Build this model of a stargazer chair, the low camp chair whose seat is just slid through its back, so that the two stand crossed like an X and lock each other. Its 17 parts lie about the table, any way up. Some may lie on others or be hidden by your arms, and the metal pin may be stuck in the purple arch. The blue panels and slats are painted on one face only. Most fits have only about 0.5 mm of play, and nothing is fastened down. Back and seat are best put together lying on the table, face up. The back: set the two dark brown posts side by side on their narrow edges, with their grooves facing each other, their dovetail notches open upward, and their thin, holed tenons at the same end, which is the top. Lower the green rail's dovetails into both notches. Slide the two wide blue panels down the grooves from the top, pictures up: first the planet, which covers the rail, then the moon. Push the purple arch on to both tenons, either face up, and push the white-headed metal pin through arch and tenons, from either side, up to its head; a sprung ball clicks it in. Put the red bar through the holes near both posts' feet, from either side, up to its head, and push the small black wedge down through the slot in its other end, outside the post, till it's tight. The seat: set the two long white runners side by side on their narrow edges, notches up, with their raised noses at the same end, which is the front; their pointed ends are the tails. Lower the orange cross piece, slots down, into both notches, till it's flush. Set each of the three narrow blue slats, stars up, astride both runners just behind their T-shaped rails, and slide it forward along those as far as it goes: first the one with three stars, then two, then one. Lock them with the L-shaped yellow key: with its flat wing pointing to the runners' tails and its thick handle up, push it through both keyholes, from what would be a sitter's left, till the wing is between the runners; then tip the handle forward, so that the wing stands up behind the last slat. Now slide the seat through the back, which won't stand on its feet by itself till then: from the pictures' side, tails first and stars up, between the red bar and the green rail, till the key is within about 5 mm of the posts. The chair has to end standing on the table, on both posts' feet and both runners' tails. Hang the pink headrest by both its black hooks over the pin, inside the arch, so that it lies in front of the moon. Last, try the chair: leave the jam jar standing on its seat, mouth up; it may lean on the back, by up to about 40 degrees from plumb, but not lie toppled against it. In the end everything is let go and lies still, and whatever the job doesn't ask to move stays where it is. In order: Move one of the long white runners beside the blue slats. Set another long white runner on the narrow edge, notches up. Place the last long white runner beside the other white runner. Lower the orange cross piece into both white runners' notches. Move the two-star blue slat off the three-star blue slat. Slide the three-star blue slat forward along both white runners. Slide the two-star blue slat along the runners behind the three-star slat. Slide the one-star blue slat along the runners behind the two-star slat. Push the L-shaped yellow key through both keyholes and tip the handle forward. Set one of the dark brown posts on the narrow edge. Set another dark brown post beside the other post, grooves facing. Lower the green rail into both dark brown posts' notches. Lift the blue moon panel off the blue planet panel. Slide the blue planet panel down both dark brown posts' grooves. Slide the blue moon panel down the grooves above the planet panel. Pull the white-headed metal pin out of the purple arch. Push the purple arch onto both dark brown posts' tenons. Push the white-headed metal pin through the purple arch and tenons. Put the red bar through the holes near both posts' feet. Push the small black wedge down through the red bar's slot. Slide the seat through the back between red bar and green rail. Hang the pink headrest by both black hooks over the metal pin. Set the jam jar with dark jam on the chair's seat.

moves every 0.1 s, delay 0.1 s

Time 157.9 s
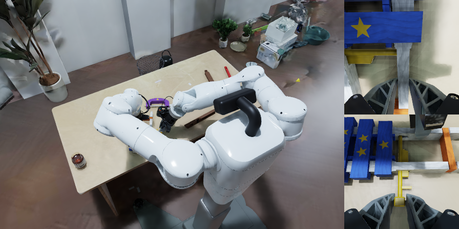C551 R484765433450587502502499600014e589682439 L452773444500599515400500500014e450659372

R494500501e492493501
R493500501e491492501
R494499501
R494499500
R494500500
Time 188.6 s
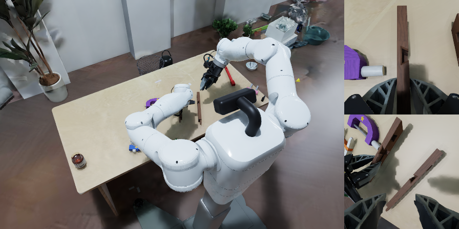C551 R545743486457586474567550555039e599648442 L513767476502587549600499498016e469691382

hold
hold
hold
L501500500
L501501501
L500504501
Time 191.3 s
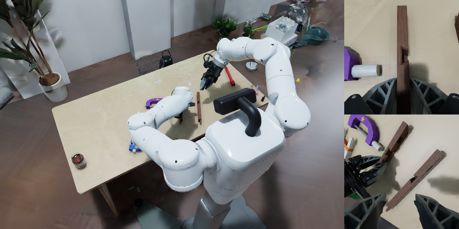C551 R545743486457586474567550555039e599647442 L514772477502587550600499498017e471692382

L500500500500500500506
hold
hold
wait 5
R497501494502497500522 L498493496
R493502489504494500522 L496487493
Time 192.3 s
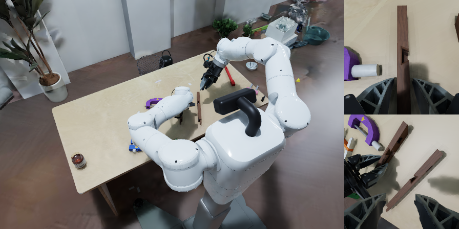C551 R545743486458587475566549557048e599646441 L514772476502587549600499498024e469692381

R491502483505491500512 L493481491500501499500
R490503482506490500500 L492480490
R486504476507487500500e493482495 L484480483500500498500
R483505471509484499500e491480494 L478482476500501497500
R480506463511480498500 L464486467500501497500e464499460
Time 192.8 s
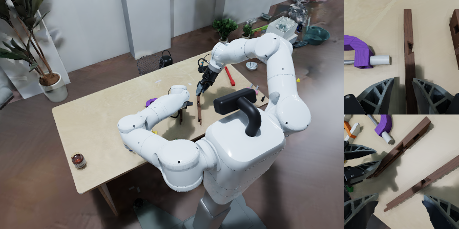C551 R538746474464591480550537579060e596638439 L506762467505587549600496496024e458689370

R475507457512477498500 L458489460499501496500e462499450
R471507453512474498500 L453493454499500496500
R472508452511473498500 L452493454499501496500
R473508452511473497500e480493495 L451493453499501496500
R473508452511472496500e477497495 L449492454499500497500
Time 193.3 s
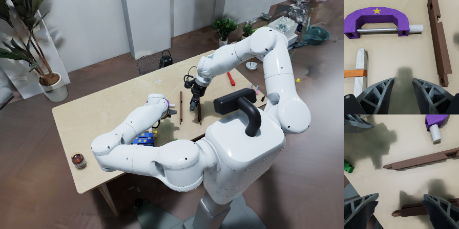C551 R526750455476596487513516598060e586632436 L485758447513587547599488494024e443684348

R470508451509472496500 L450493453499500497500
R471510451508472496500 L450493453499501497500
R473510453508472495500 L450493452498501497500
R474510453507472495500 L449493453498500497500
R474510454506472494500e460508484 L450493455499500497500
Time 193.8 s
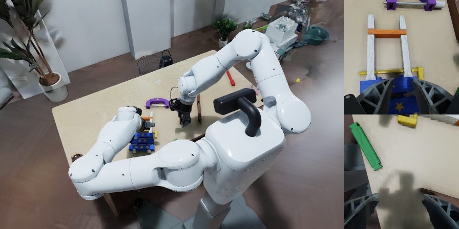C551 R511754432489599495463501593060e569631430 L461755423521587545598481492024e438673322

R475510455506473494500e461511482 L450494455498499497500
R477513462504478496500 L457494461498499498500
R483515470503482496500 L463494468499499498500
R489515481502488497500 L473496477
R492513487501492498500e490518499 L479498482
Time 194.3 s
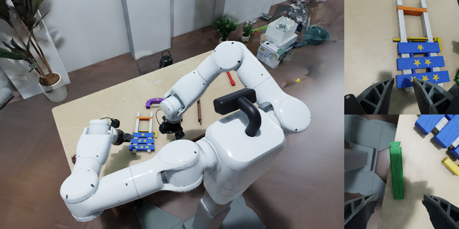C551 R501760415498600500432499573060e553635422 L442752405525587544597476492024e439665307

R496508494500496499500e498513504 L490499491
R498504494 L495499497
hold
hold
hold
R500509500500500500483
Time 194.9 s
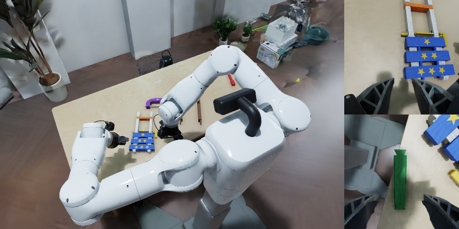C551 R500762414499600500429499571060e551640422 L439752403525587544597476492024e440664305

R500516500500500500483
R501518499500500499490
R501513499e502517508
R501511500e505517510
R500510498
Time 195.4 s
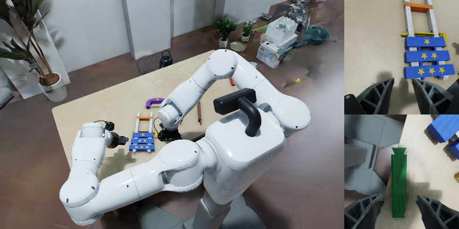C551 R500769414500600501429499570044e550645423 L439752403524587544597476492024e440664305

R500509498
R500507500
R501508499
R501508500e504513506
R501507499e505513507
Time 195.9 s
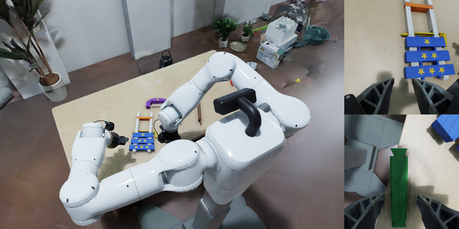C551 R500773415500600501429499570044e551649425 L439752403524587544597476492024e440664305

R500504497499501500460
R500501498500500500460
R500500500500500500471
R500500500500500500479
R501500500500500500479
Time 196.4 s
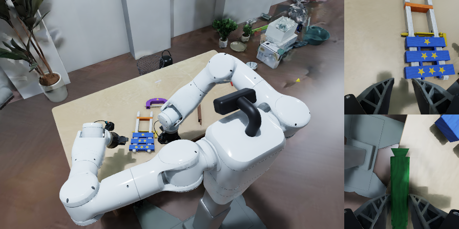C551 R500774414500600501429499571021e552651427 L439752403524587544597477492024e440664305

R500500500500500500479
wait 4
R502493503500502500490 L510501505
R503486507500503500490 L519502510502499501500
R506479518500506500490 L538503520504499501500
R510477526500509500490 L550505525504498502500
R515481538501512501490 L561506529505498502500
R518487544501514500490 L564506530505498502500
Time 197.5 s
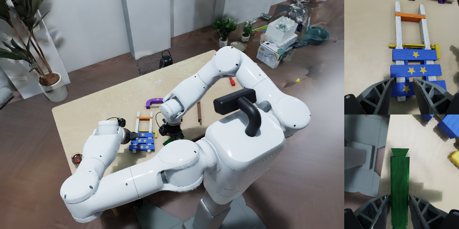C551 R505765426500600500441500581021e560646431 L458753416516584552598483498024e439669312

R521492549501516500490 L565506530505498502500
R521494551501516500490 L565506531505498502500
R521495551500515500490 L564506529505498502500e503538539
R520495549500515500490 L563505528505498502500e508543541
R519495547501515500490 L562506527505498501500
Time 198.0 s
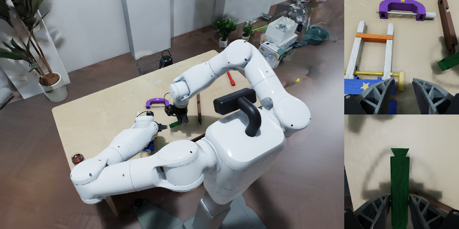C551 R515762448500600500463500593021e570644435 L483755430506580560599490503024e440681328

R519496545501514500490 L561506527504498501500
R520497546501514500490 L560506528505498502500
R521497548500515500490 L562506529505498502500
R521498547500515500490 L563507529505497502500e545546544
R520499547501515500490 L563506531505497502500e554545541
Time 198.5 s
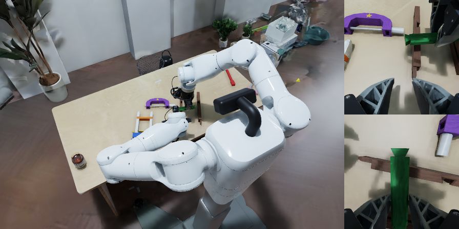C551 R524760471500600501487499599021e576647438 L511757446497573568600496509024e454700351

R517502538501512500490 L564508528504497501500
R515504531501510500490e505516504 L561506529505496502500
R509508518500506500490 L553505524504497502500
R504510509500503501490 L546505520503498502500e550516519
R501508503 L532504515502498502500e540513510
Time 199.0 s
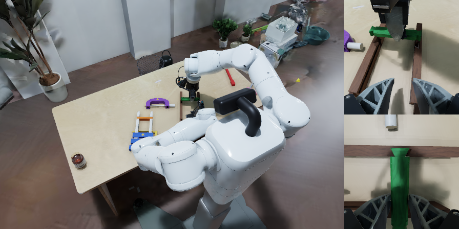C551 R530762484500600501502499600021e577653440 L538759461490567574599499514024e477713368

R500506501 L526505509501499500500
R500503501 L513502505
L506501500
L502501499
L502500499
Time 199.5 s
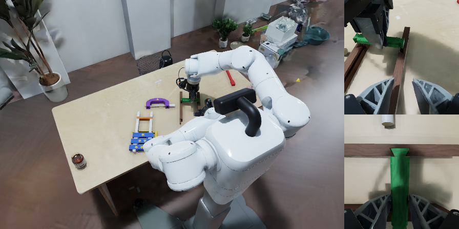C551 R530764485500600501502499600021e578655440 L544760463489566574599499515024e487716370

L502500499
L502500499
L502500499
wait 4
R500500500500500503490
R499500500500500506490
R500499499499501508490
R499497499499501509490
R500497500500500508490
R499497500500500508490
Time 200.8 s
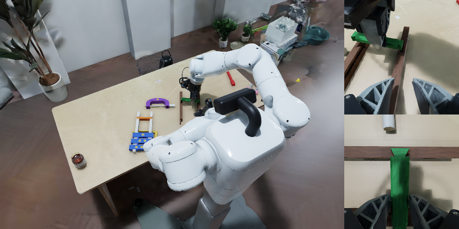C551 R530764485487599501502499600021e584654441 L544760463489566574599499515024e487716370

R499500499499500505490
R500502500
R500503499
R500503499
R500502499
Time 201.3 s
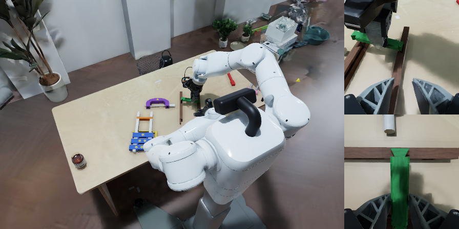C551 R530765484483598501502500600021e587654442 L544760463489566574599499515024e487716370

R501502500
R502502500
R502502500500500499490
R502503500
R501503500500501498490
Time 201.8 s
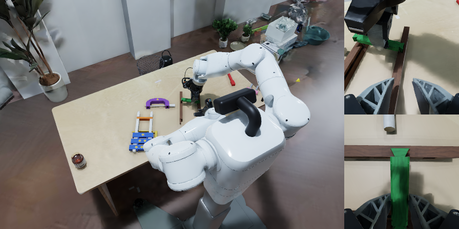C551 R531766485483599501502499600021e587655442 L544760463489566574599499515024e487716370

R500503499
R498502499500500498490
R499502500
R499502500500500498490
hold
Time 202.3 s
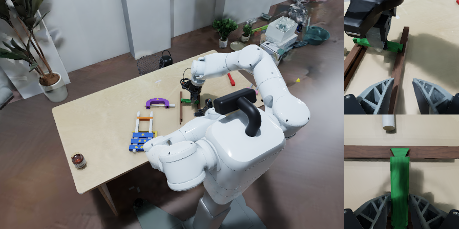C551 R530767485486599501503499600021e585656442 L544760463489566574599499515024e487716370

hold
hold
hold
R502501500
R502502500500500501490
R502502500500500499490
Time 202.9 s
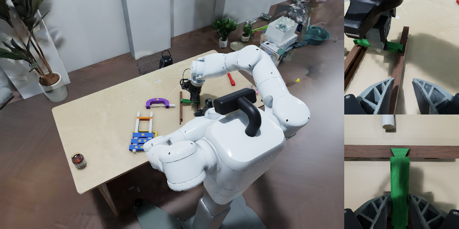C551 R530767485486599501502499600021e584656442 L544760463489566574599499515024e487716370

R502502500500500497490
R500501500500500497490
R500501500500500497490
R500501500500500497490
R499501500500500497490
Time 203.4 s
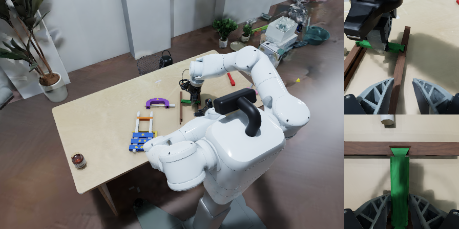C551 R531768484492600501502499600021e582657441 L544760463489566574599499515024e487716370

R498501500
R498501500
R498501500500500498490
R498501500
R499501500501499498490
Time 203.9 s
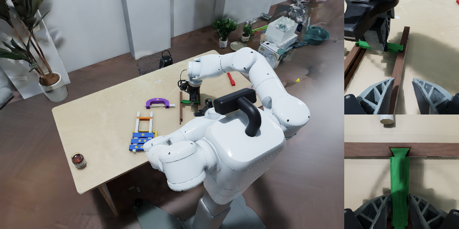C551 R530769484495600501502499600021e579658441 L544760463489566574599499515024e487716370

R502500500
R501500500500500499490
hold
hold
hold
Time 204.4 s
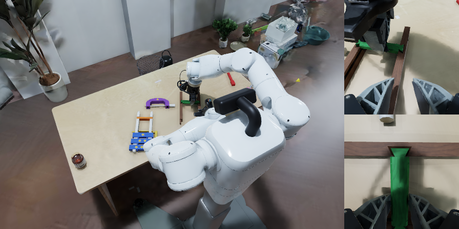C551 R531769484496600501502499600021e578658440 L544760463489566574599499515024e487716370

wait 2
R500501500500500498490
R500502500
R500504500
R501506500
R500506499
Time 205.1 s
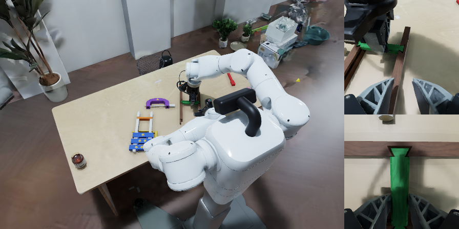C551 R531770484498600501502499600021e577659440 L544760463489566574599499515024e487716370

R500507500
R499507500
R500506500
R500504500
R500503500
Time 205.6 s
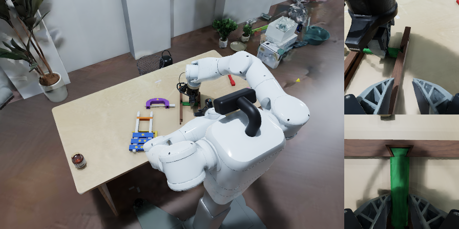C551 R531773484498600501502499600021e576661440 L544760463489566574599499515024e487716370

hold
hold
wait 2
R500501499500500500514
R500501499500500500509
R500501499500500500506
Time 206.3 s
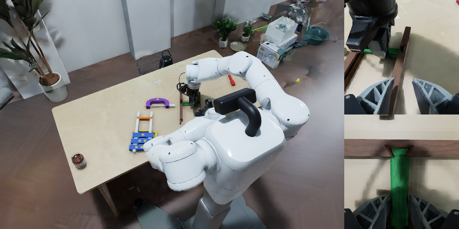C551 R531773484498600501502499600031e577661440 L544760463489566574599499515024e487716370

hold
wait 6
R504491501500501501500
R508482501501502501500
R516473504502504503540
R521471503502505505540
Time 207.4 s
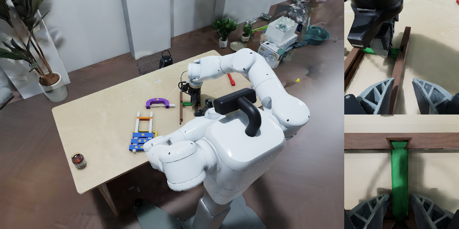C551 R534768484496600502505498600043e584657441 L544760463489566574599499515024e487716370

R534479504503506506535
R541487503503507507515
R551492503502509508505
R556493504503509509500e571497489
R561494505503510510500e575503482
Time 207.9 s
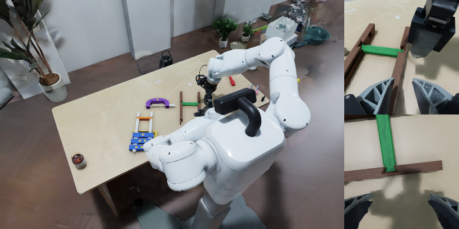C551 R558761487484598510520493598077e611648439 L544760463489566574599499515024e487716370

R560493504502511512500
R562493506503511512500
R564494506502511511500
R563494505501511511500
R562493507502511511500e547520460
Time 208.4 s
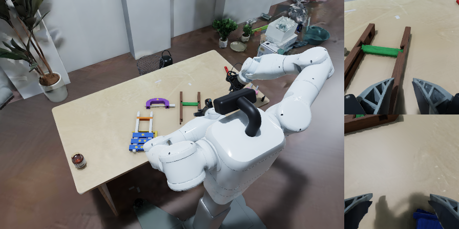C551 R593758490465592519541497591077e643653424 L544760463489566574599499515024e487716370

R554499508502509510500e533520468
R543504509501508509500
R532508506500506505500
R525509503500505503500
R513506501
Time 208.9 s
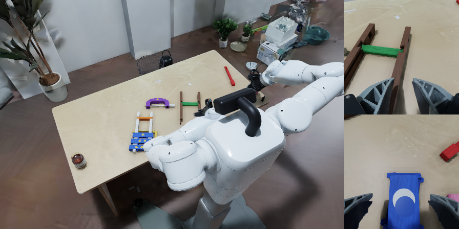C551 R610760493456586525551501586077e653658415 L544760463489566574599499515024e487716370

R507503499
R501501499
hold
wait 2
R499503501
R498506501501499500500
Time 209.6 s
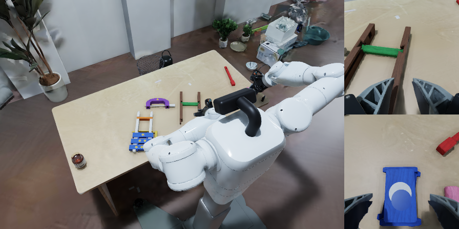C551 R611761493456586525551501586077e653659415 L544760463489566574599499515024e487716370

R500506500
R501506500
R499507502
R500506501
R500506500
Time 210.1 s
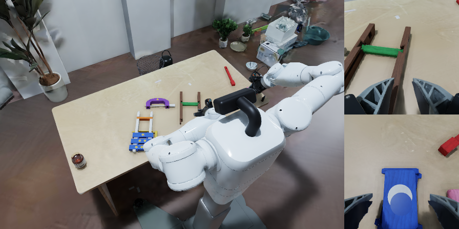C551 R610764493456586525550501586077e651658418 L544760463489566574599499515024e487716370

R499506501501500499500
R500506501
R499506500
R499507501
R499505501
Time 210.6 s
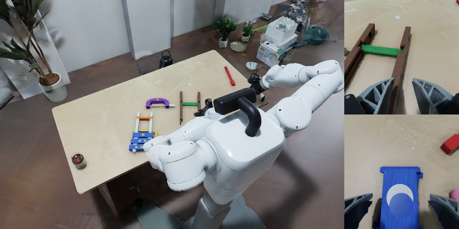C551 R609767493457586526551499586077e650659419 L544760463489566574599499515024e487716370

R499505501
R499506502
R499505501
R500505501
R499506502
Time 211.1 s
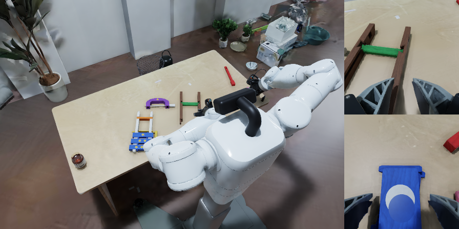C551 R609769494457586526550500586077e648659421 L544760463489566574599499515024e487716370

R499506501
R500503500
hold
hold
hold
R500500501500499500460
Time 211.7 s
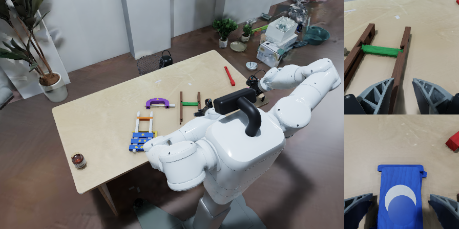C551 R608771494457586526550500586077e647660422 L544760463489566574599499515024e487716370

R500500501500499500460
R500500501500500500460
R500500500500500500460
R500500500500500500460
R500500500500500500460
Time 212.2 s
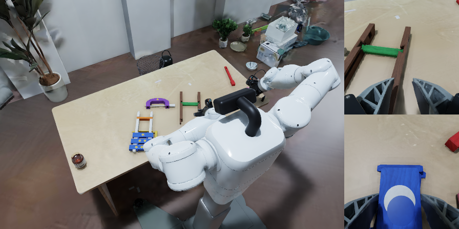C551 R608771494457586526550499587054e646659423 L544760463489566574599499515024e487716370

R497492504
R493484507
R481479520
R473480530
R465490539
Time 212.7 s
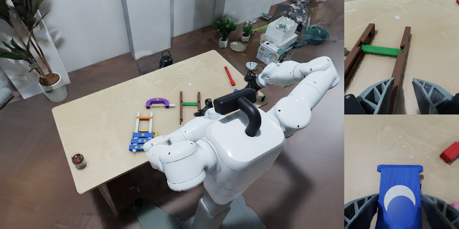C551 R602764501456586526550500586054e642659426 L544760463489566574599499515024e487716370

R464503542
R469512535
R476516528e464527517
R489519515e478525508
R496519506
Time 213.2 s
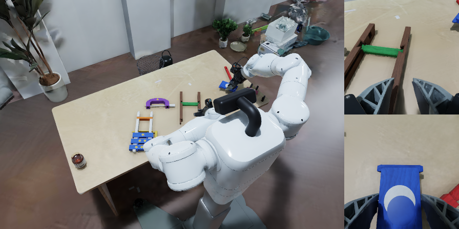C551 R587769517456586526550499587054e625666437 L544760463489566574599499515024e487716370

R502512501
R500503500
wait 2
R499500501
R499501501
R499503500
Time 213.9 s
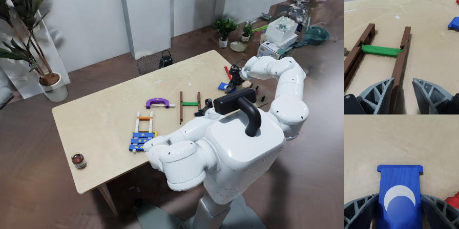C551 R588771517457586526550499587054e622670438 L544760463489566574599499515024e487716370

R500506499
R500506500
R500505500
R499502500
hold
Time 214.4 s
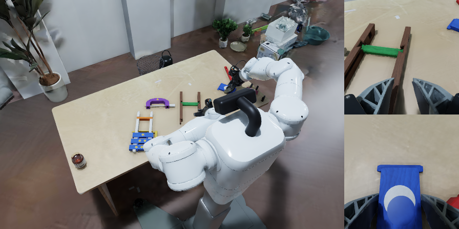C551 R588773517457586526550499587054e621671438 L544760463489566574599499515024e487716370

hold
hold
R500500500500500500514
R500500500500501500512
R500500500500501500510
hold
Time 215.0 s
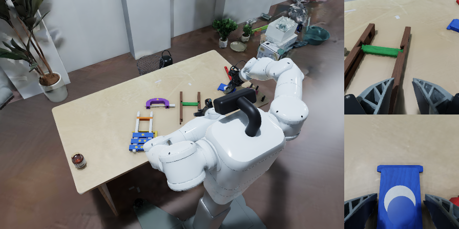C551 R587774517457586526550499586064e622671438 L544760463489566574599499515024e487716370

hold
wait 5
R502496498
R505491496500500501500
R509483493501500502514
R511478491502500503514
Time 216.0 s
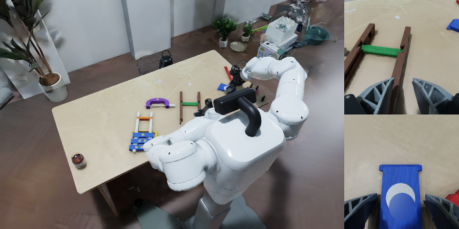C551 R590770516456586527551499586070e627667435 L544760463489566574599499515024e487716370

R519478482503500506508
R527480472504500507500
R535486464504501508500
R533488462505501510500
R530498467504501509500
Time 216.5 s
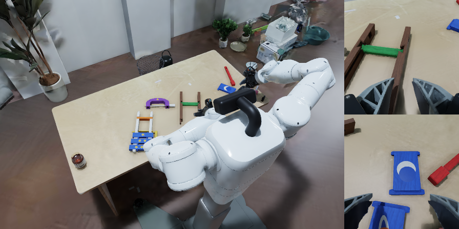C551 R605761502446577534552499586077e646661422 L544760463489566574599499515024e487716370

R524504473503501508500
R517507480502500505500e514507481
R514509483501500503500
R506505491
R503504495
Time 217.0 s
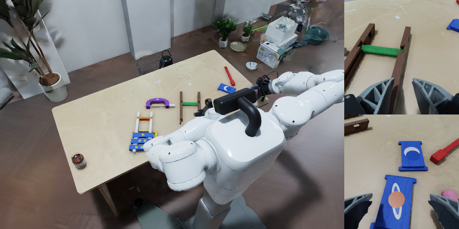C551 R613763493439570537553500585077e656664411 L544760463489566574599499515024e487716370

R500501498
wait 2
R496509500500507499500
R493516500500513499500
R492515496499511500500
R495513497499505500500
